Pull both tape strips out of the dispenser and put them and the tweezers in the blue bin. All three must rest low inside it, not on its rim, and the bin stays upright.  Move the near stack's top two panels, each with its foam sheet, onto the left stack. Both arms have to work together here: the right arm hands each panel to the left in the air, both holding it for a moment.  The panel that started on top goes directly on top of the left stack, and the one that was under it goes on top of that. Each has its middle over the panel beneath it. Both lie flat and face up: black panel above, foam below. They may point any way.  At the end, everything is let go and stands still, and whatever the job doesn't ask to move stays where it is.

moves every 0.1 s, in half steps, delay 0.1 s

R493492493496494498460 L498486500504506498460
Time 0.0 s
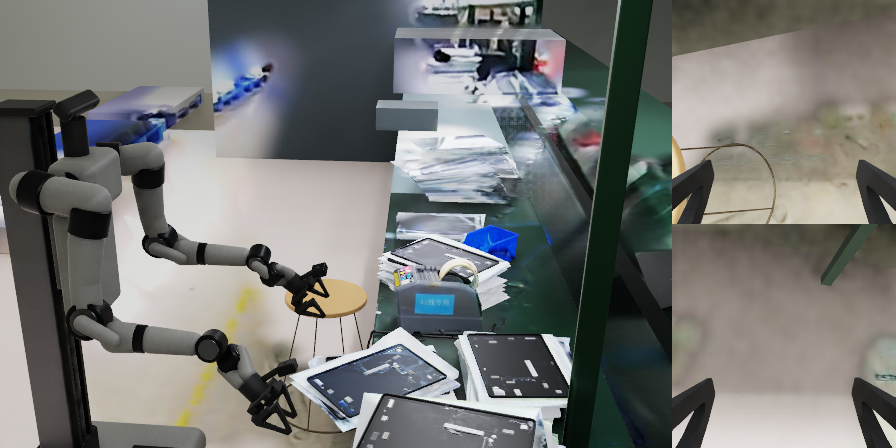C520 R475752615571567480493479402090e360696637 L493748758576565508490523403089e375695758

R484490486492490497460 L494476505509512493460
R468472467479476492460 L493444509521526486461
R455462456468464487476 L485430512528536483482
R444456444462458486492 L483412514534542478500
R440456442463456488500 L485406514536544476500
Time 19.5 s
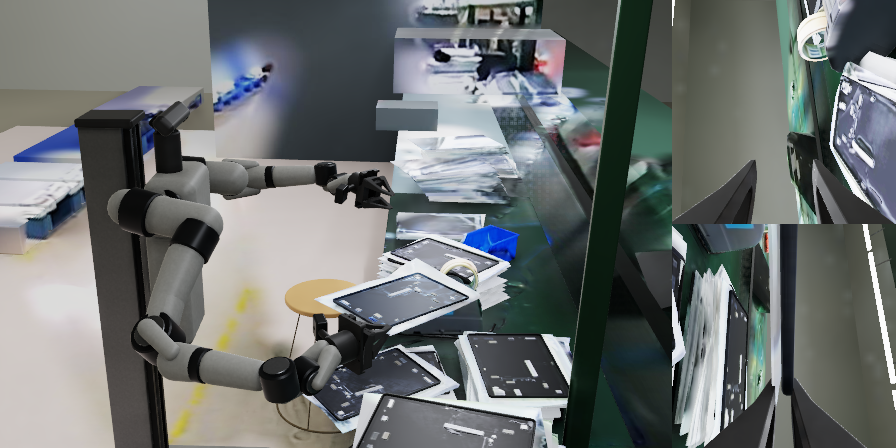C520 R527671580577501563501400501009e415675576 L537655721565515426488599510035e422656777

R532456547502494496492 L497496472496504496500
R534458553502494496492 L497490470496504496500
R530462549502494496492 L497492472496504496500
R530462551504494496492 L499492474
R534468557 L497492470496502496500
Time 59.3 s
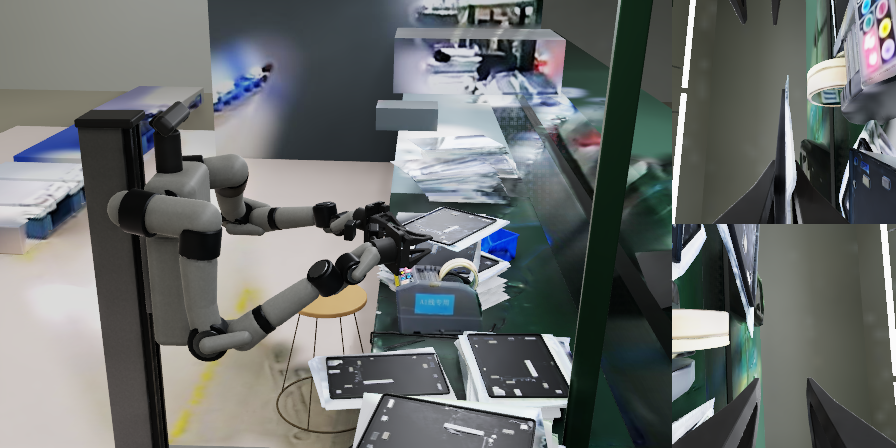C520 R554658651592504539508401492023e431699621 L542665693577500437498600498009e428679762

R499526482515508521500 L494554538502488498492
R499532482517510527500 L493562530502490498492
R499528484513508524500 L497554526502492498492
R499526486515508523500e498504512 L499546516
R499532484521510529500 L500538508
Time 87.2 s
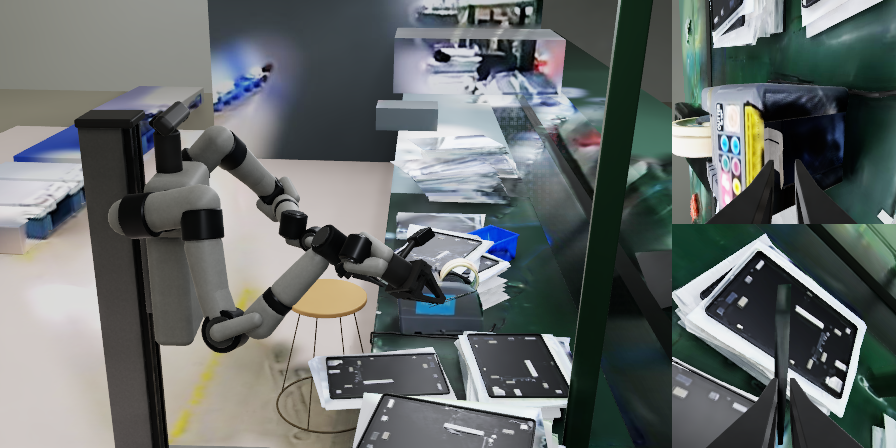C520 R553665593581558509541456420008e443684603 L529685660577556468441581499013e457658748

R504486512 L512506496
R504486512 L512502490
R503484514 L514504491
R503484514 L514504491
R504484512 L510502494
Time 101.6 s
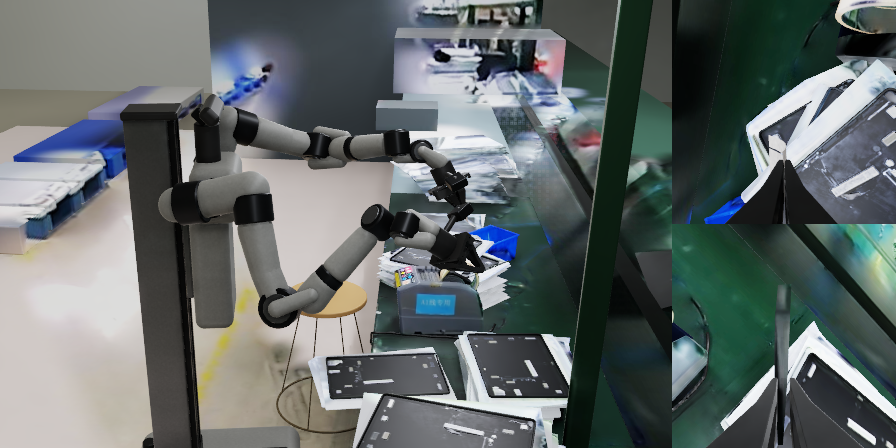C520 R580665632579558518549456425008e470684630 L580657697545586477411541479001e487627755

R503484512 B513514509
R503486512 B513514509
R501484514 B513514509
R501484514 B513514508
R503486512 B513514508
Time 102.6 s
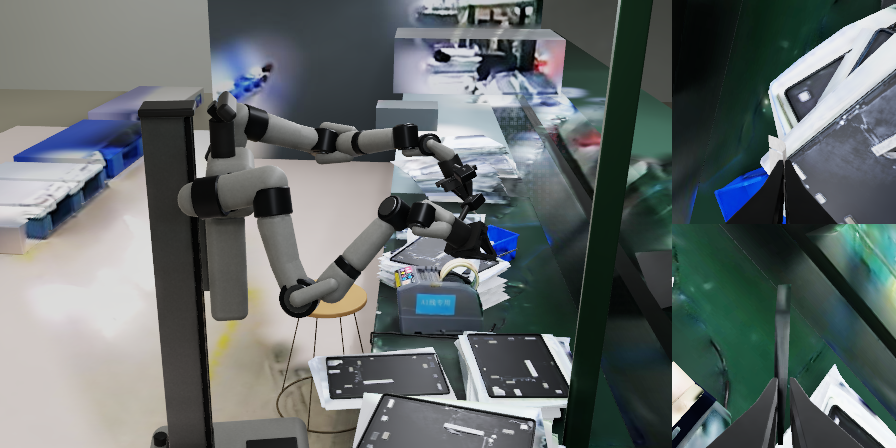C520 R590665650578558521553456427008e480684642 L587657715546586479412541475001e492627768

R500484514 B513514508
R500484514 B513514508
R502486512 B513514509
R502486512 B513514509
R500484514 B513514509
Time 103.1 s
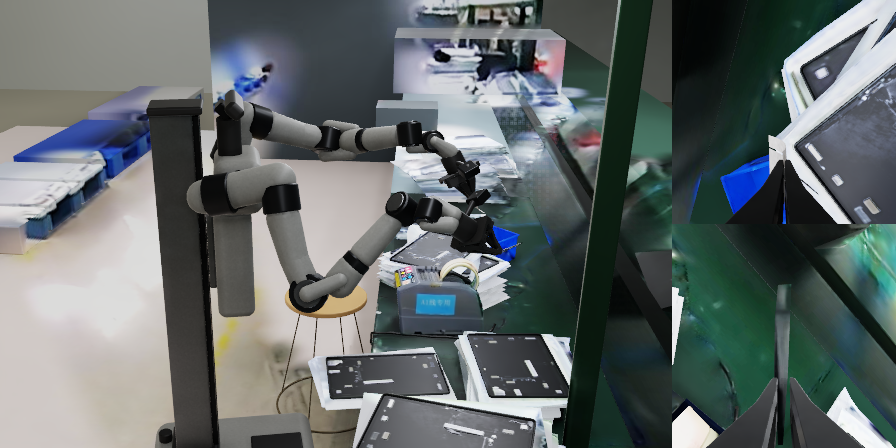C520 R594665659578558523554456428008e485684648 L591657723547586480413541473001e494627774

R500484514 B513514509
R502484512 B513514508
R502486512 B513514508
R500484514 B513514508
R500484514 B513514509
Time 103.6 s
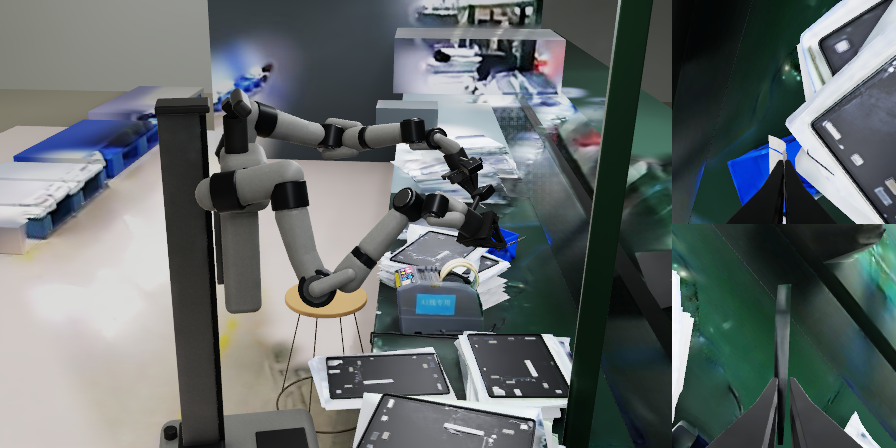C520 R599665668577558525556456430008e490684655 L594657732547586481414541471001e495627781

R502486514 B513514509
R502486513 B513514509
R500484514 B513514508
R499484514 B513514508
R502486513 B513514508
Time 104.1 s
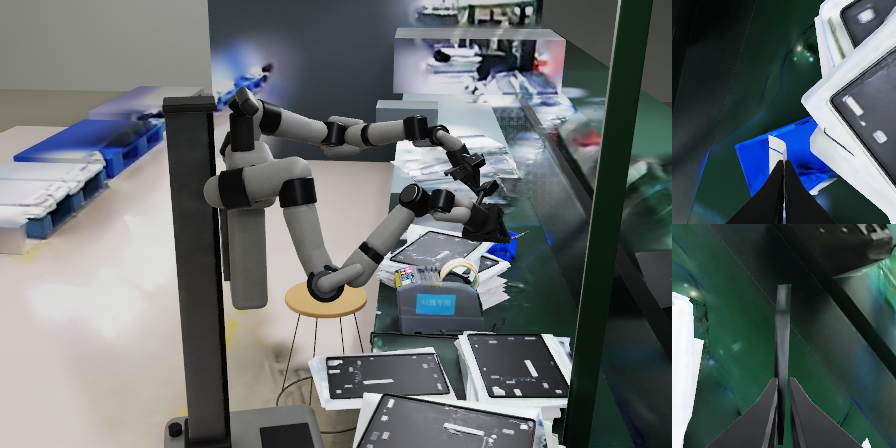C520 R603665677577558527557456431008e494684662 L596657741548586483414541469001e497627788

R502486513 B513514508
R499484514 B513514509
R499484514 B513514509
R502484513 B513514509
R501486513 B513514509
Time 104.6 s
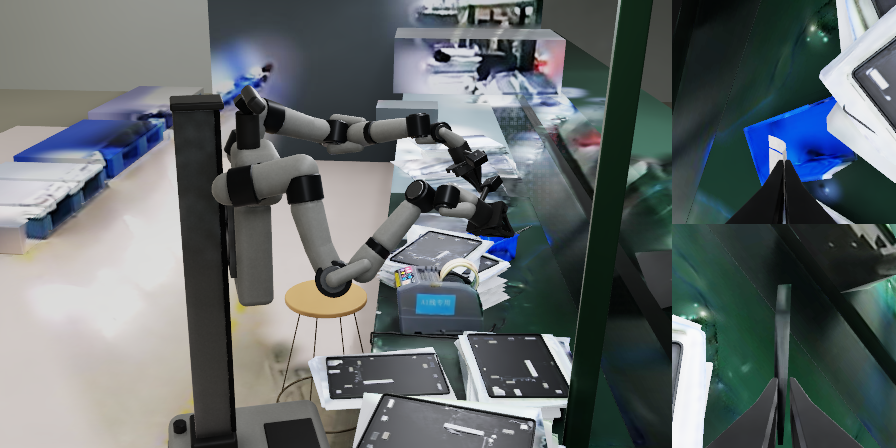C520 R607665686576558528559456432008e499684668 L599657750548586484415541467001e499627794

R499484514 B513514508
R499484514 B513514508
R501484513 B513514508
R501486513 B510511506
R499484514 B507507503
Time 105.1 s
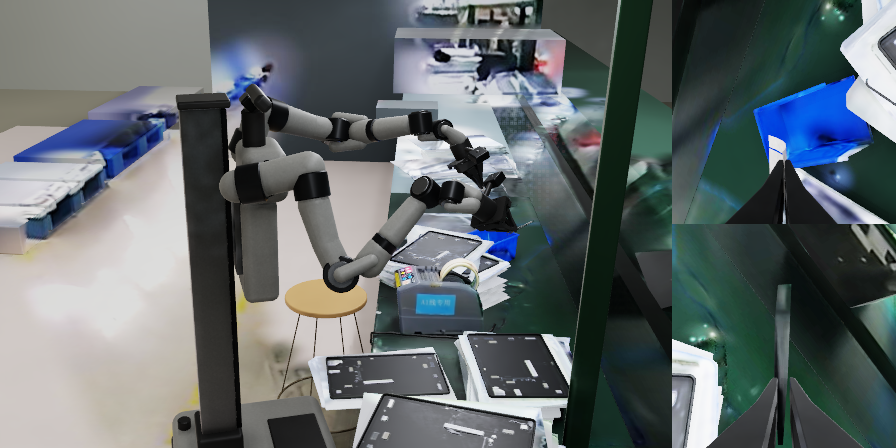C520 R611665695575558530560456434008e503684674 L601657759548586485416541465001e500627800

R499484514
R501486513
R501486513
R499484514
R499482514 L500516500
R501484515 L502532500501500502500
R501486513 L506556499502498507500
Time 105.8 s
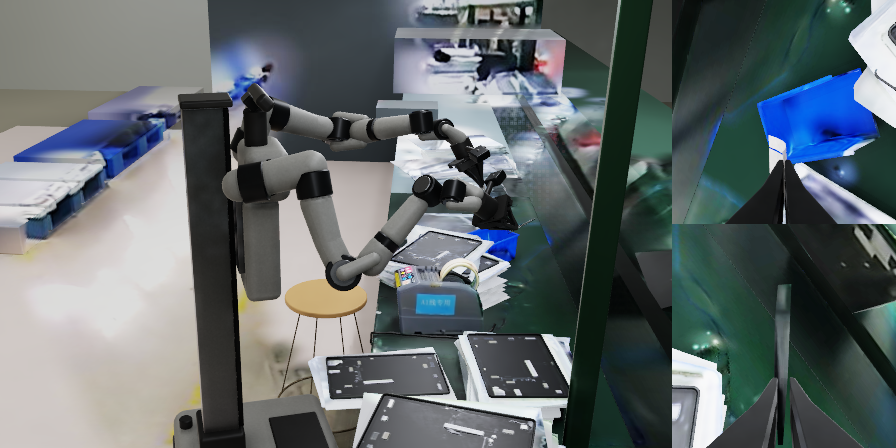C520 R612665697575558530561456434008e504684677 L602658761548586485416541465001e501628802

R499486512 L509576498502498507500
R499484514 L506578493502500507500
R501484515 L505578495502500507500
R501486513 L507576496503500505500
R499484512 L506574493501500504500
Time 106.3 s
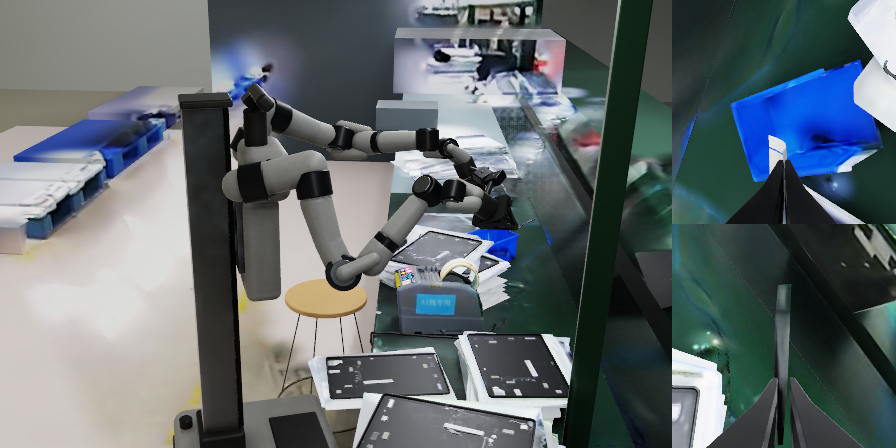C520 R612665697575558530561456434008e504684677 L604674762544589487414537464001e502634799

R499484514 L506578493501500506500
R501484513 L510578494
R501486513 L506556493
R499484514 L504548491501502502500
R499484514 L509546496
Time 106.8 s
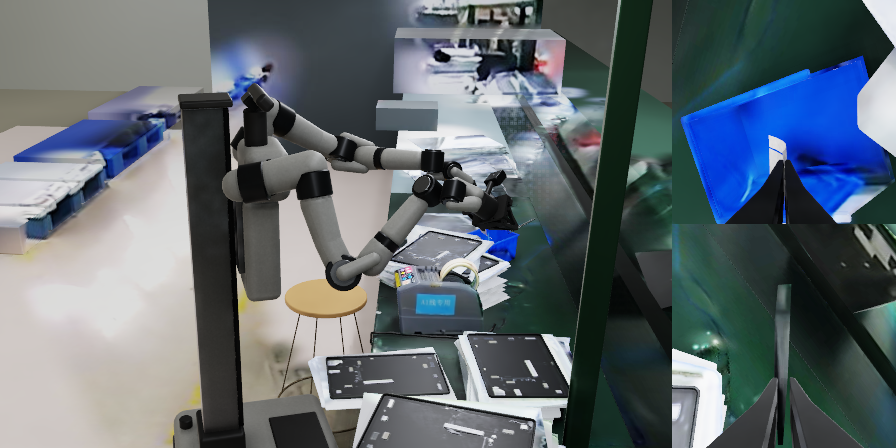C520 R612665697575558530561456434008e504684677 L605690761540591488413534463001e504641795

R501484513 L508538492
R501486513 L504536493
R499484514 L505530495
R499484514 L505528495
R501484513 L505524497
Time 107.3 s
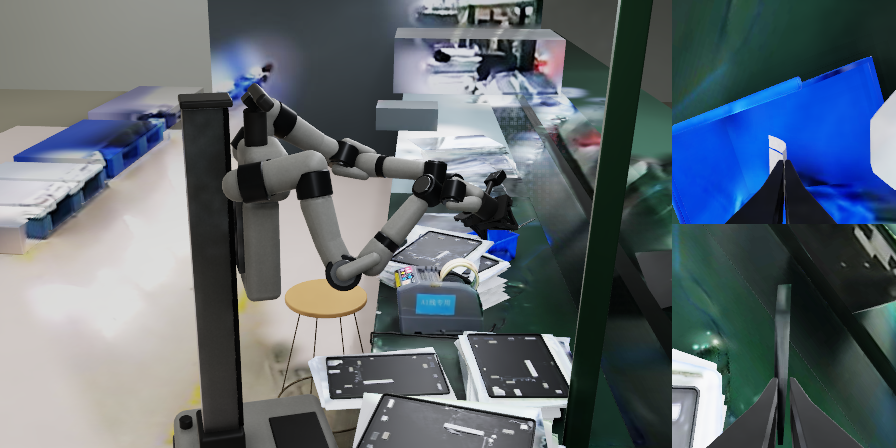C520 R612665697575558530561456434008e504684677 L606699761540591489413534465001e504644792

R501486513 L506518499
R499484514 L504512499
R499484514 L504512499
R501484513 L505514497
R501486513 L505516497
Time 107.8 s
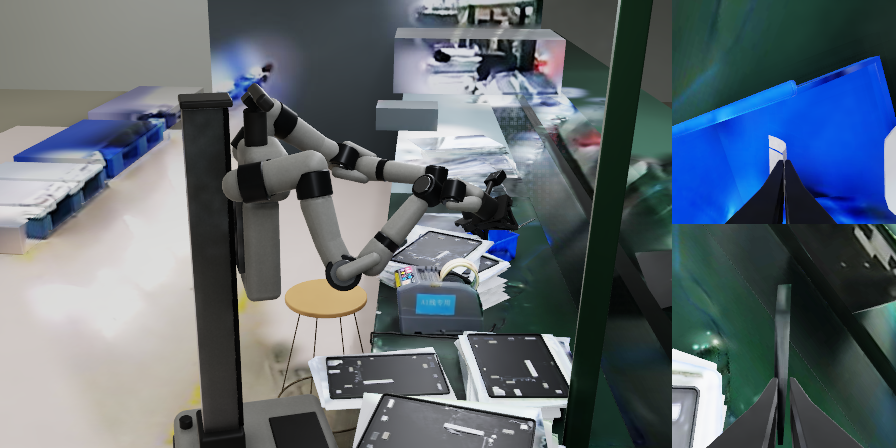C520 R612665697575558530561456434008e504684677 L607702761540591489413534465001e505645791

R499484514 L504512499
R499484514 L504506499
R501486513 L504502499
R501486513
R499484514
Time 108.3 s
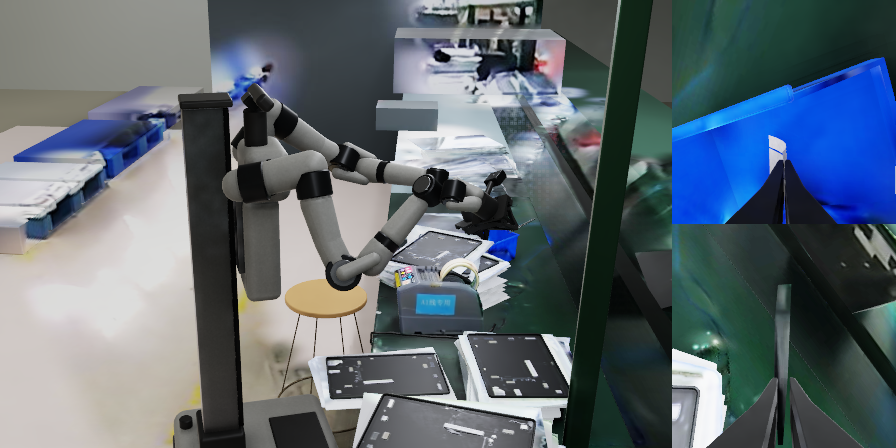C520 R612665697575558530561456434008e504684677 L608704760540591488413533465001e505646790

R499484514
R501484513
R501486513
R499484514
R499484514
R501486513
R501486513
R499484514
R499482514
R501484513
R501486513
R499486514
R499484514
R501484515
R501486513
R499486514
R499484514
R501484513
R501486513
R499484514
R499484514
R498490526499496498494 L500502500500500500523
R496496542496494501494 L500502500500500500523
R497494536496494499494 L500502500500500500516
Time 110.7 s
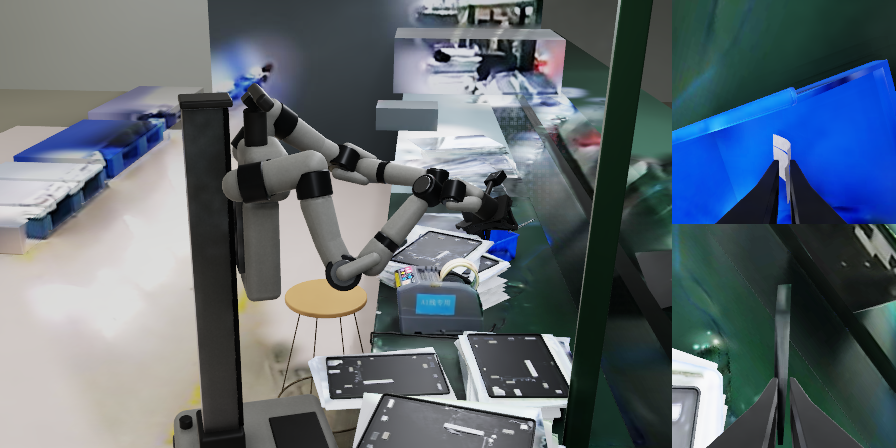C520 R612665698575559530561456434008e504684677 L608704760540591488413534465014e505646790

R499486520499496496494
R500486510
R499488512
R499488514499496498494 L498492500
R500488516 L496484501
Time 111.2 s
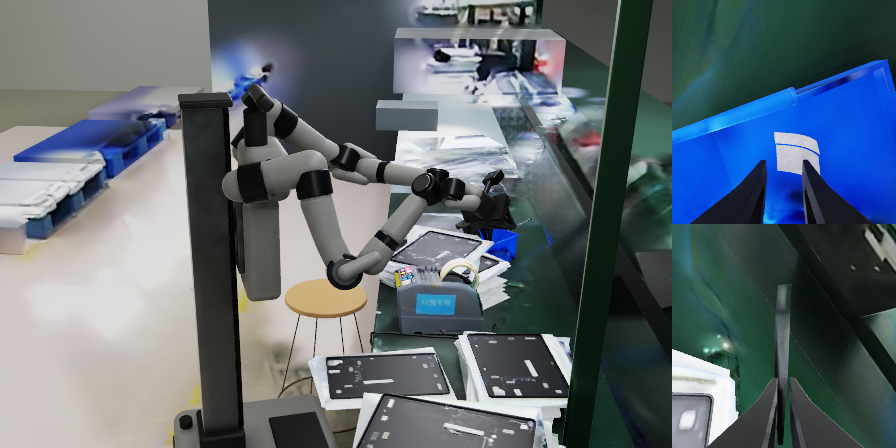C520 R611666702574560531563456436008e505684677 L608704760540591488413534465022e505646790

R500490518 L491462502
R498492524 L488444507
R498492526499496498494 L482436516
R498492526498494500494 L474438521
R497492528498494500494 L464452537
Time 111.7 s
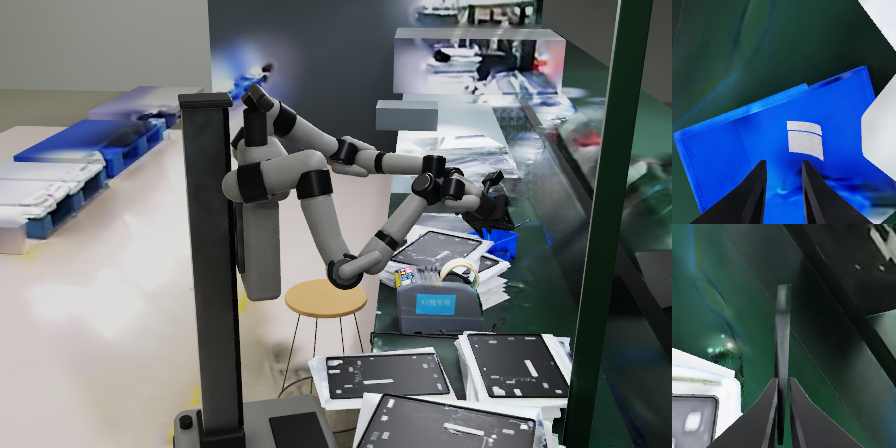C520 R611667703573561531564456437008e505684677 L606691760541590487413535465022e503642795

R497492528 L457464551
R496492524 L465484545
R498492524498496500494 L462492548
R498492526 L451492550
R497492530498494500494 L447492557
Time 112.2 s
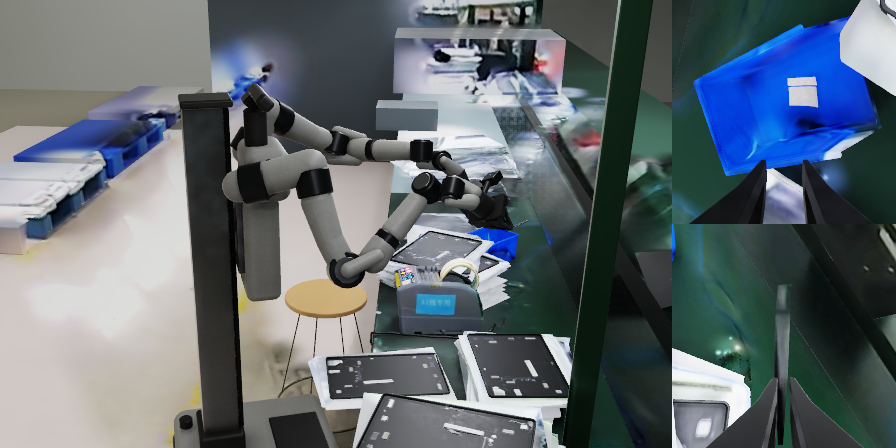C520 R611668707571563531565457438008e506683677 L598682769542590487413536466022e497638807

R497492528496494499494 L447496565
R497494530496494499494 L446498563
R495494530498494500494 L446496561
R494496532 L448494564
R496496534498494500494 L448490564
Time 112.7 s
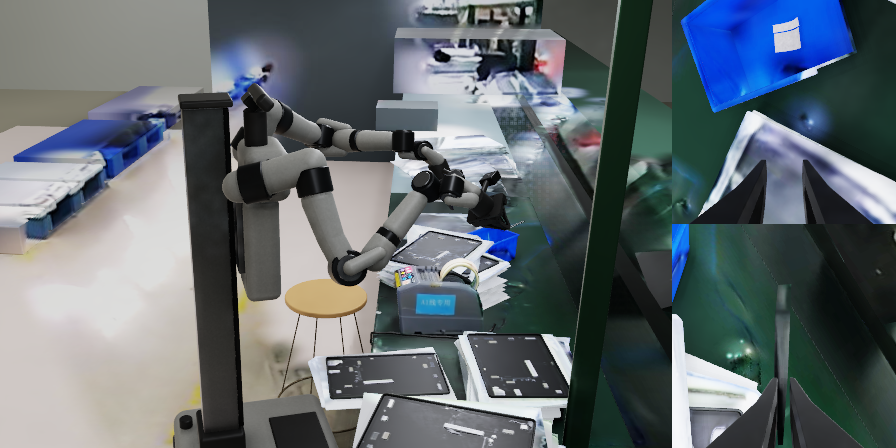C520 R610670711569565531568457440008e507682677 L586679783542590488413536466022e486635821

R497496536496494499494e512486495 L446492561
R497494536496494499494e514484495 L447492559
R497494538496492499494 L445492559
R495496538498494501494 L447494557
R493500546497492503494 L455498549
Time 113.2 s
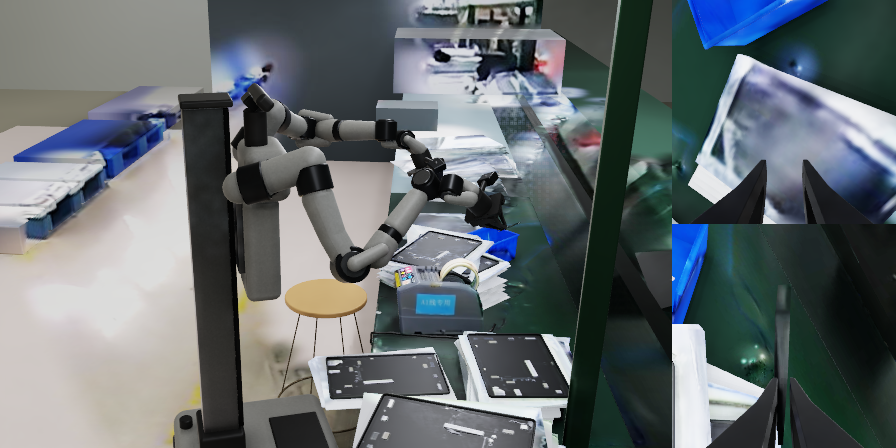C520 R609672717565569532571458444008e508679677 L575675797542590488413535465022e473631831

R494500552496492501494 L462500538
R492504558495490503494 L477502517
R493504562495490503494 L490502506
R493502564495490505494 L494504499
R492502568495490505494 L495504497
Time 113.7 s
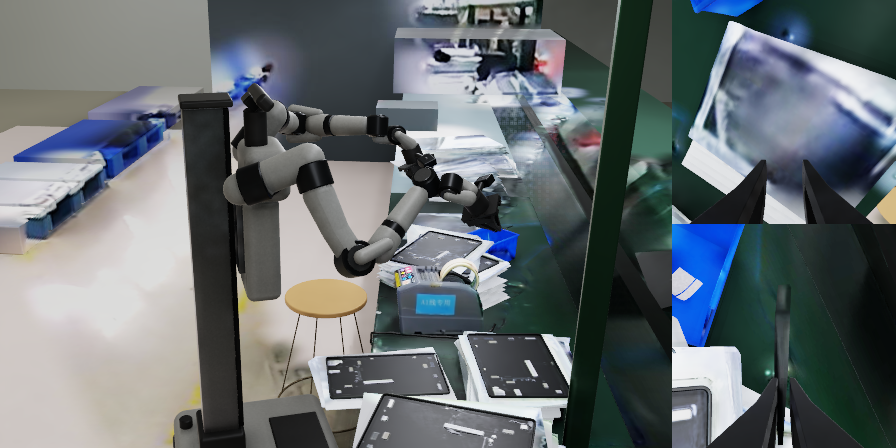C520 R608677727559574531576460449008e511676679 L569674804541591489413535465022e466629835

R491504572495490505494 L495504497
R488506573495488505494 L497504497
R488506575495488505494 L495504497
R490506574495488505494 L497502497
R490508576495488505494 L496502499
